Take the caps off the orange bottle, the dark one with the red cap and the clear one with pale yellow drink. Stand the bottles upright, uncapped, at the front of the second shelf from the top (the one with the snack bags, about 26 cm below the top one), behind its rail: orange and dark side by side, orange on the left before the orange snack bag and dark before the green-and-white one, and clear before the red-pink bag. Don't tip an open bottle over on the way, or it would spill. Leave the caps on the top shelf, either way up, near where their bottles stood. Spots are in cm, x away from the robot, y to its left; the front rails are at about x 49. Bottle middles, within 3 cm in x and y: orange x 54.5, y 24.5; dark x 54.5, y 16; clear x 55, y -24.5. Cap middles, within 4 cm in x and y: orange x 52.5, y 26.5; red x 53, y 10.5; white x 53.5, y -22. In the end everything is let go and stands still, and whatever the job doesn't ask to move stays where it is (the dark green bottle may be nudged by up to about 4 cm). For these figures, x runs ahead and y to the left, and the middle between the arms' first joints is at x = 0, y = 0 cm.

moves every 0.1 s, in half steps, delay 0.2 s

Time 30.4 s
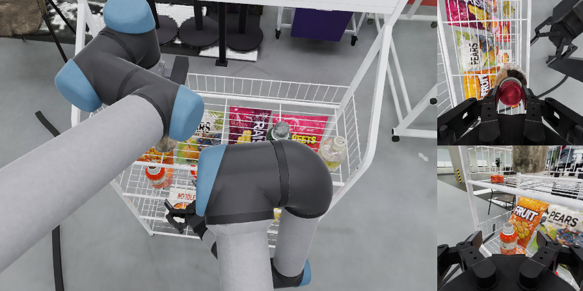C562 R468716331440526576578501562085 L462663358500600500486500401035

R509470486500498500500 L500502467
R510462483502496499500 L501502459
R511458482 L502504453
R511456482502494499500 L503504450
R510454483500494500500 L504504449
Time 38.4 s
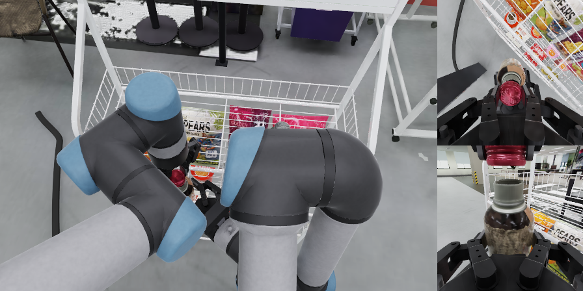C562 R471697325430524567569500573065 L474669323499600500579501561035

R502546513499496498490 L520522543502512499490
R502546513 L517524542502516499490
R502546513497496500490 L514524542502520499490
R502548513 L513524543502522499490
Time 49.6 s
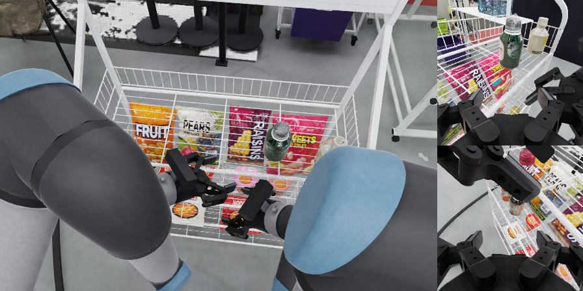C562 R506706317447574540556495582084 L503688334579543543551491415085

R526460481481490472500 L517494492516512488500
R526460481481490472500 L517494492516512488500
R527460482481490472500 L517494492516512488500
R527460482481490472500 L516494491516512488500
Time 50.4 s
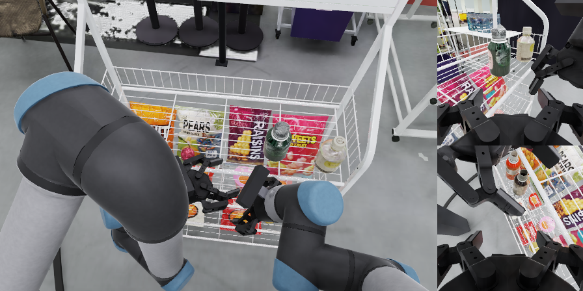C562 R513697314464590524550497587084 L506687331587530539542497409085

R524466485485492476500 L513482498506504495500
R525464483483492475500 L513474500
R525460483482492473500 L514470499
R527460482481492472500 L514464499
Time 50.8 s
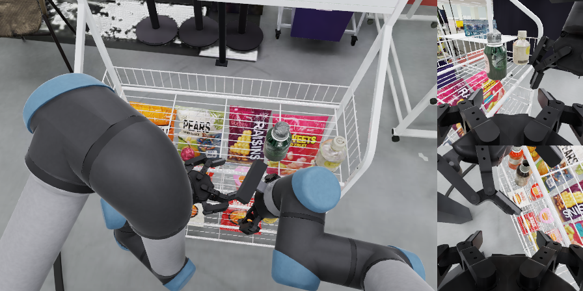C562 R516694312472594518547498588084 L507686330589527538540499408085

R527460482481490472500 L514464499
R520468487486492478500 L510470500
R513476490491494484500 L508476501
R508486494494496492500 L506482501
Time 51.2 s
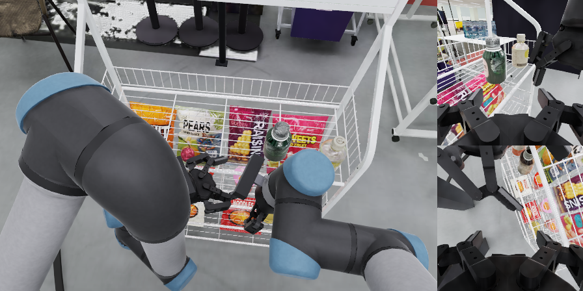C562 R519689310482598509544499590084 L509683330589527538539499408085

R502492496 L506488501
R500494497 L504490502
R499496498 L503490500
L503492500
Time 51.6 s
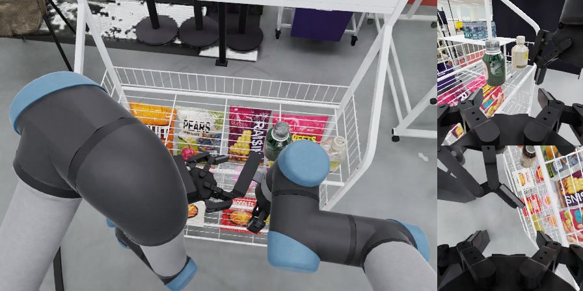C562 R520688310486599507543500590084 L509682330589527538539500408085

L503490500
L503492500
L503492500
L503492500
L503492500
L503492500
L503492500
L503492500
L503494500
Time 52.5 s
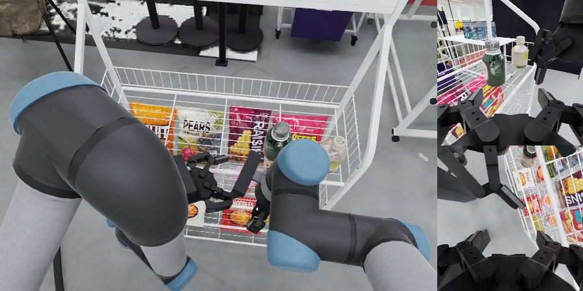C562 R520687309486599506542500591084 L509682330589526538539499408085

L501496502
hold
hold
R510494513502498499500
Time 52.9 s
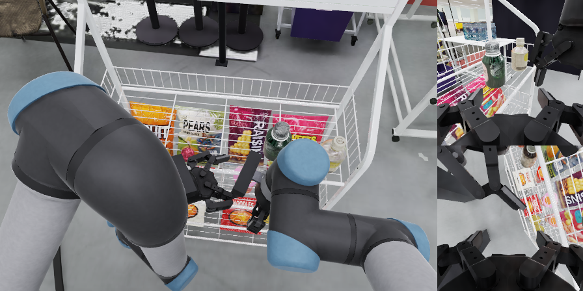C562 R520687309486599506542500591084 L510681330589526538539500408085

R537478545501492494500
R577452592500484490500
R622422638498474484500
R664396670496466481500
R639412638496472485500
R658402639495468484500
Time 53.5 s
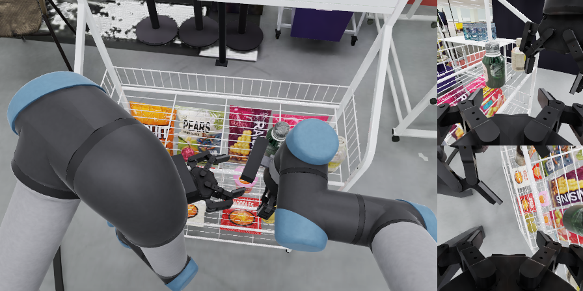C562 R530681321490599506535498594084 L510681330589526538539500408085

R665400628494468485500
R664400617494468485500
R641416594493474488500
R600440562494482492500
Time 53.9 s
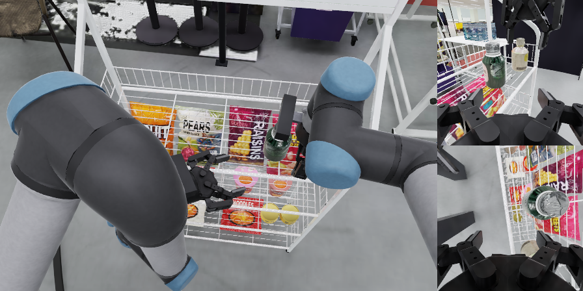C562 R549669338496600503522498598084 L510681330589526538539499408085

R563464537496490495500
R534482519498496497500
R519494508
R511500504
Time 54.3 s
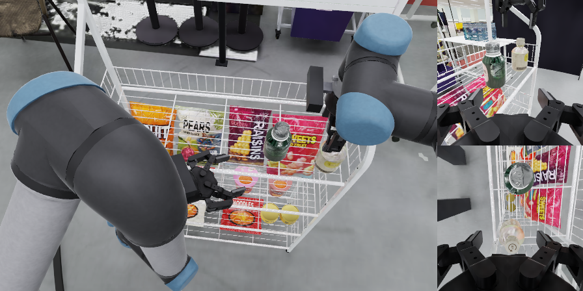C562 R560661346500600501514499599084 L510681330589526538539500408085

R507502502
R506502501
R504502499
R503502500
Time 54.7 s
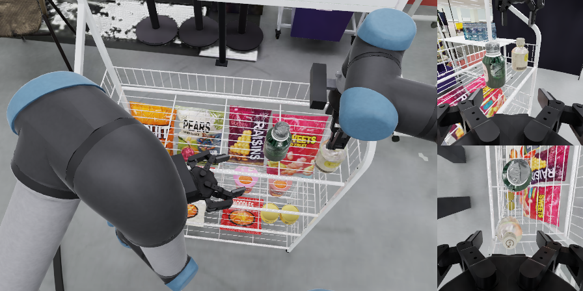C562 R561661346500600500514500599084 L510681330589526538539500408085

R503502500
R503502500
R503502500
R503502500
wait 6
R507510500
R516518498
R523528497
R526534495
R528538494
R530540493
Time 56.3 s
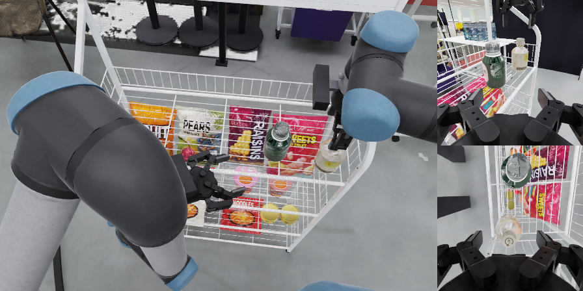C562 R563663346500600501515499599084 L510681330589526538539500408085

R530540493
R528540494
R522532496
R516532495
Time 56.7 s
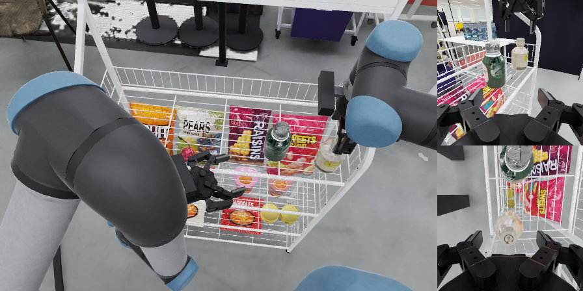C562 R567667346500600501515499599084 L510681330589526538539500408085

R512532496
R508530497
R505522496498498501460
R502516496498498501460
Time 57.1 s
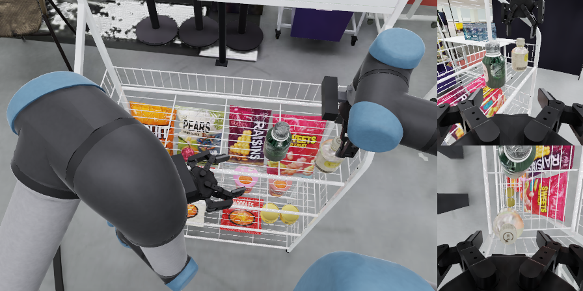C562 R569671346500600501515499599084 L510681330589526538539500408085

R500510497498498501460
R499506498
R498504497500500500460
R498504497500500500460
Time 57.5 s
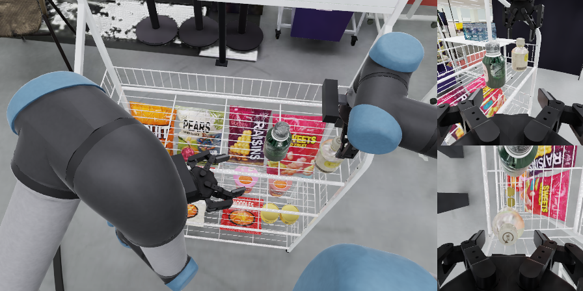C562 R570672345500600500514500599061 L510681330589526538539500408085

R499502498500500500460
R499502498500500500460
R499498498500500500460
R498492497500500500470
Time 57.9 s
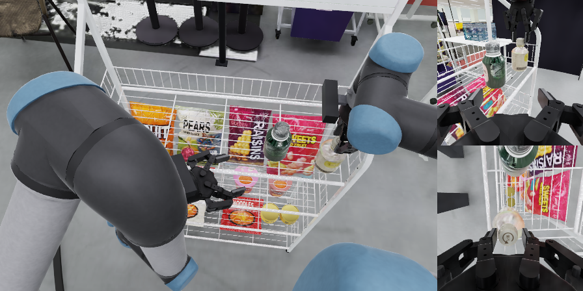C562 R570672345500600500514500599030 L510681330589526538539500408085

R498480497500500500470
R499468498500500500470
R497458500
R498450501
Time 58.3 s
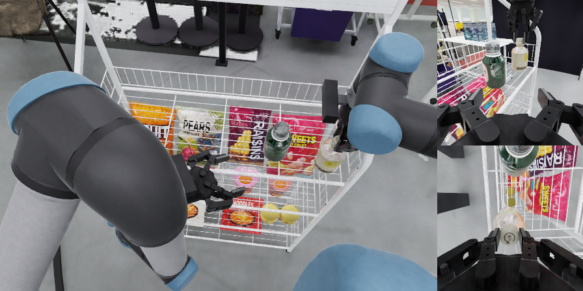C562 R569672345500600500514500599030 L510681330589526538539500408085

R498452501
R498462501
R498474501
R498482501
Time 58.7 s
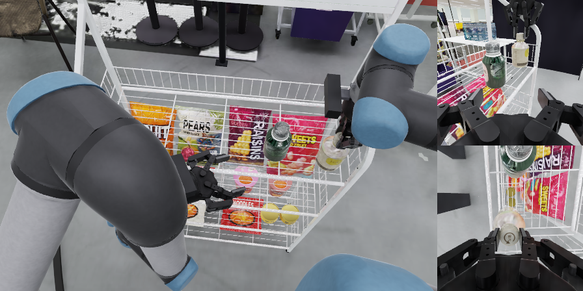C562 R569667345500600499514501599030 L510681330589526538539500408085

R498488501
R498490501
R498492501
R498492501
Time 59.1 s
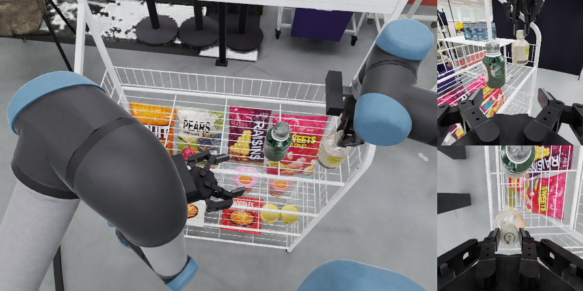C562 R569665345500600499514501599030 L510681330589526538539500408085

R498494501
R498496501
hold
hold
hold
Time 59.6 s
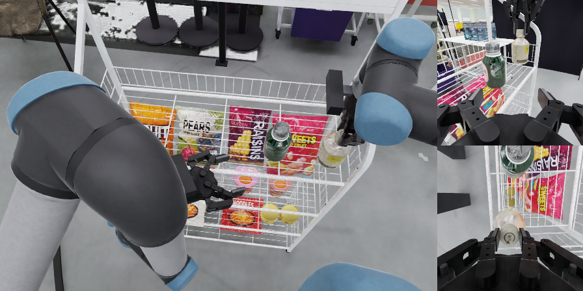C562 R569665345500600500514500599030 L510681330589526538539500408085

hold
R491500492 L512502496
R484500482 L523502490
R477500473 L533504487500498500500
R472502466 L541504484
R469502463 L542506483
R467504463 L544506482500496500500
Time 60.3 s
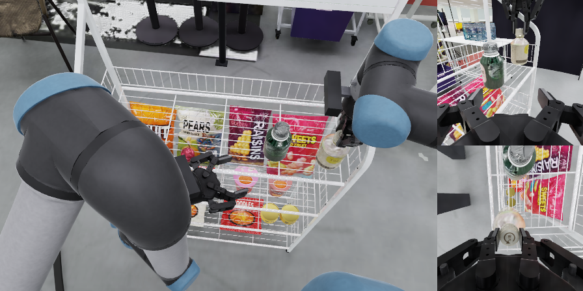C562 R567664343500600500514500599030 L512681329589526538539500408085

R465504461 L544506482
R465504461 L545506483
R465504461 L545506483500496500500
R467504460 L547506482
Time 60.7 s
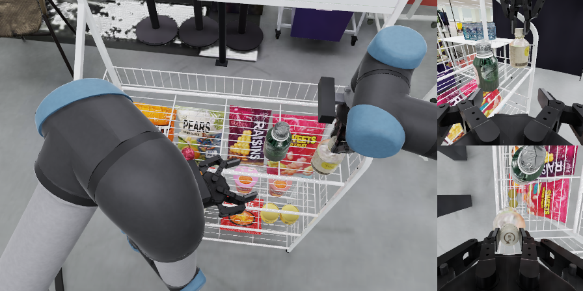C562 R564664339500600501514499599030 L518682327588526539541500409085

R467504460 L547506482
R467504460 L547506482500496500500
R467504460 L547504482
R467504460 L547504482
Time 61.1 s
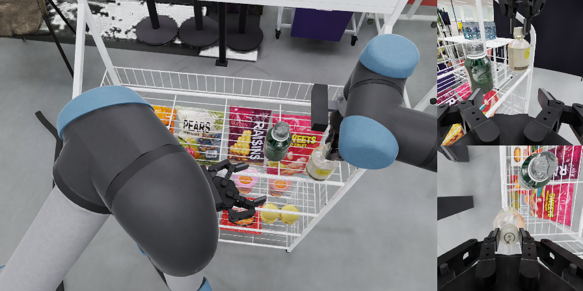C562 R560664335500600501514499599030 L523683325588526540542500409085

R465504461 L547504482502496499500
R465506461 L547504482
R465506461 L548504484
R465508461 L548504484
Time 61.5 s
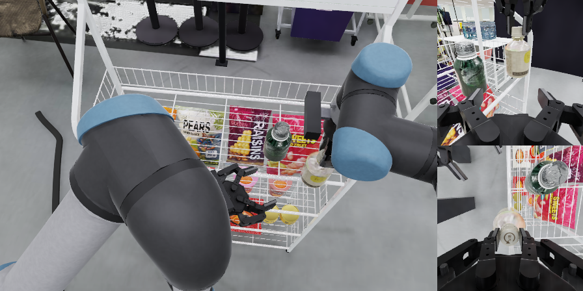C562 R556664331500600501514499599030 L528684323587526542543500410085

R465508461 L548504484500496500500
R465512464 L545506483
R465514464 L545506483
R465516467 L545506483
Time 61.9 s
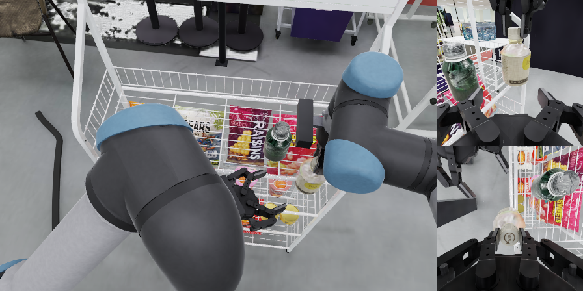C562 R552664326500600501514499599030 L534684321587526543544500410085

R463516468 L534504489
R460514470 L524502492
R458514471 L515502496
R457512473 L509502498
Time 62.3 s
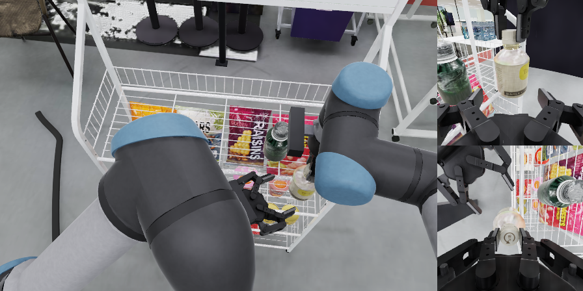C562 R548666323500600501514499599030 L538685319586526543545501411085

R457512473 L504502499
R458512474
R462510476
R467510480
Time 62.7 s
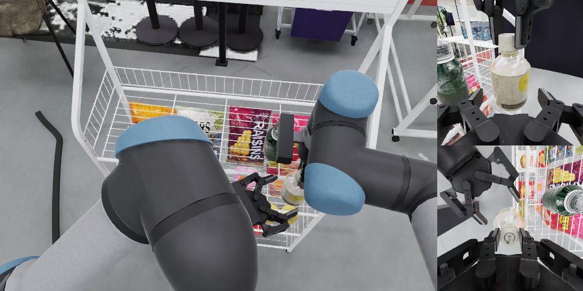C562 R542667320500600501514499599030 L539685318586526543545501411085

R474508482
R481508484
R485506486
R486506488
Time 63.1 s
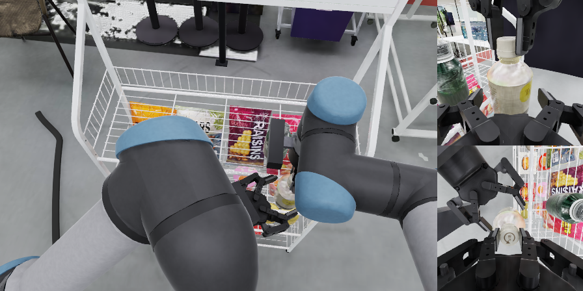C562 R539667318500600501514499599030 L539685318586526543545500411085

R487504490
R488504491
R491504492 L500500500500498500460
R494506492 L500500500500498500460
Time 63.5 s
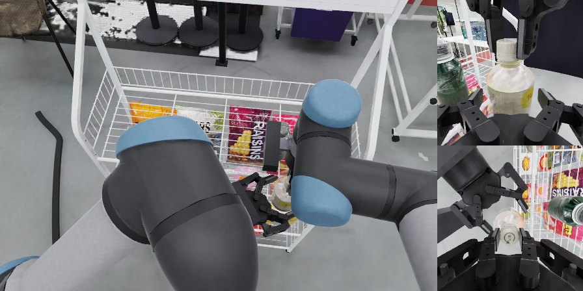C562 R537667317500600501514499599030 L539685319586526543545500411085

R495506494 L500500500500498500460
R498506494
R499506496498454501490 L497500500500500500460
R499504496498408501490 L497500500500500500460
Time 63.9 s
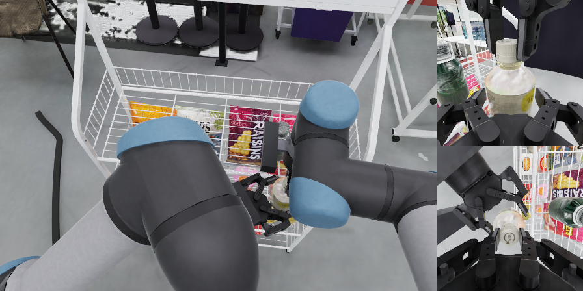C562 R537667317500600501514499599030 L540685319586526544546500411063

R499504496498364501490 L497500500500500500460
R499504496498336501490 L499500498500500500460
R499504496500320500490
R500504497500314500490
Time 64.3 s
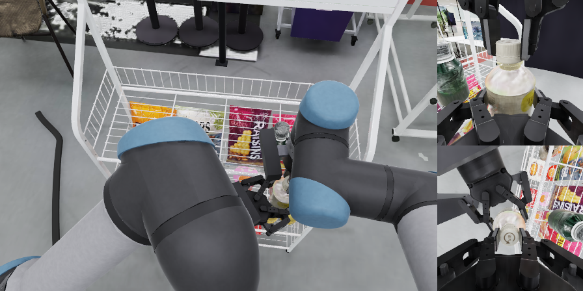C562 R537667317500600501476499597030 L539685319586526544546500411063

R500504497499308498490 L500502500
R500506497499302498490 L500506500
R500506497499296498490 L500508500
R500506497499290498490 L500510500
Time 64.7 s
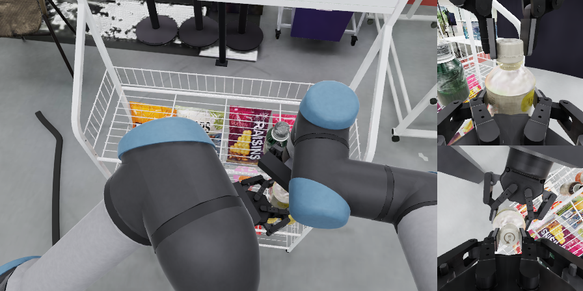C562 R537667317500600501419500558030 L539685319586526545546500411063

R500506497497284500490 L500510500
R500506497498278501490 L500510500
R500506497498320501490 L500510500
R500506497498360501490 L500510500
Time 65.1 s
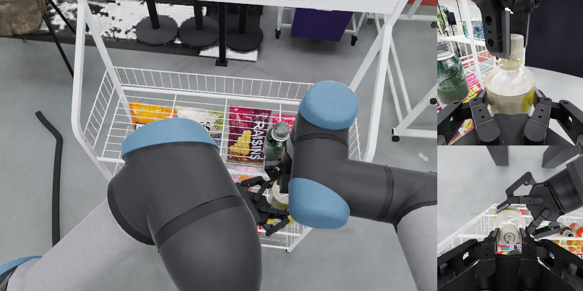C562 R537667317500600500400500492030 L539687319586526545546500411063

R500506497498400501490 L500510500
R500506497498438501490 L500510500
R500506497498468501490 L500506500
R500506497498484501490 L500506500
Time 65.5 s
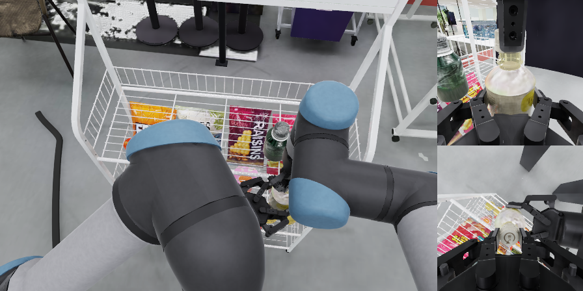C562 R537667318500600500419500441030 L539688319586526545546500411063

R500506497498494501490 L503506500
R500506497 L503506500
R500506497 L503506500
R500506497 L501506502
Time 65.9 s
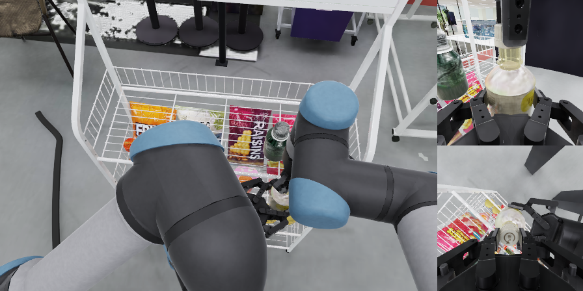C562 R536667318500600500423500436030 L539689319586526545546500411063

R500506497 L500504500
R500506497
R500504497 L500502500
R500504497 L501504502
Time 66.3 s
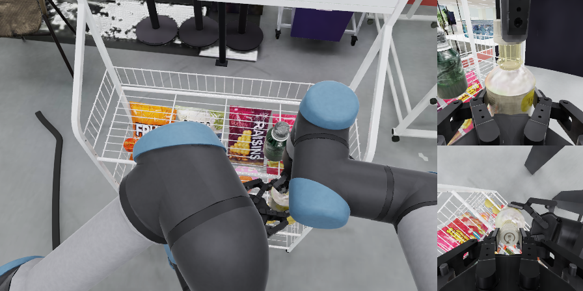C562 R536667318500600500423500436030 L539690319586526544546500411063

L501504502
L501504502
L501504502
L501504502
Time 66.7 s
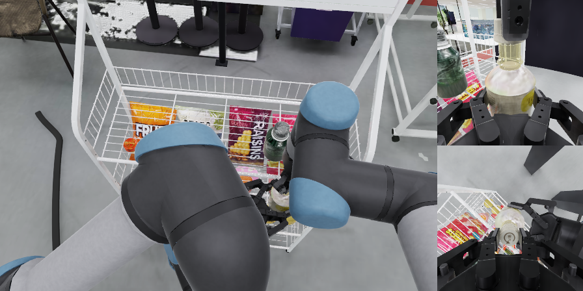C562 R536668318500600500423500436030 L539691319586526544546500411063

L500504500
hold
hold
hold
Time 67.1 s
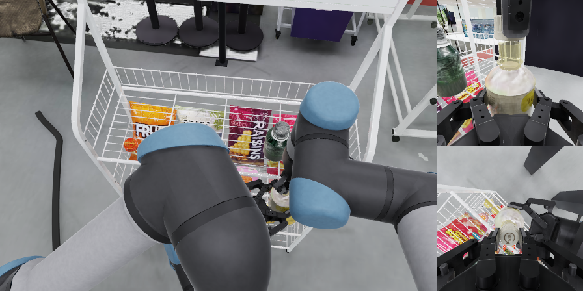C562 R536668317500600500423499436030 L539692318586526544546500411063

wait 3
L506510501
L508522501
R509504506 L514532502498498501490
R517510512 L516540501
R526516518500502500490 L518544501498496501490
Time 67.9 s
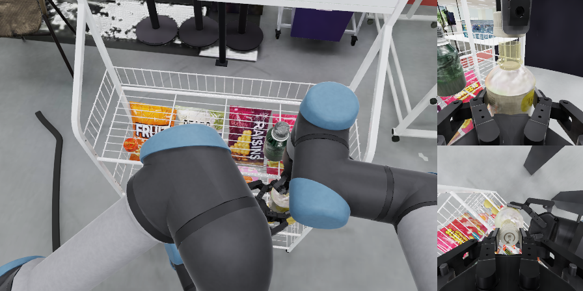C562 R536668317500600500423499436030 L540693319586526544546500411063

R533518523 L518546501498494501490
R537520525502504499490 L518546501498494501490
R538518527 L517546500500494503490
R536520528502506499490 L519546498
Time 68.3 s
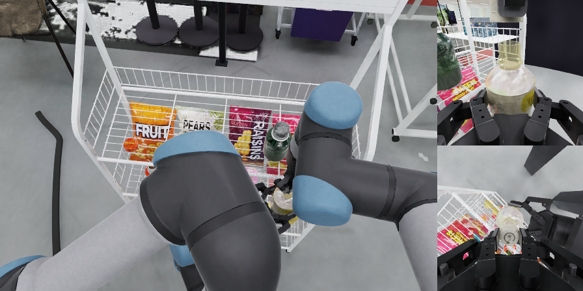C562 R539670319500600499423499437030 L542698319585527546547500412063

R536520531 L519546498500494503490
R534520532 L519546498
R534520532502504499490 L520546500
R534520532502504499490 L518546501498496501490
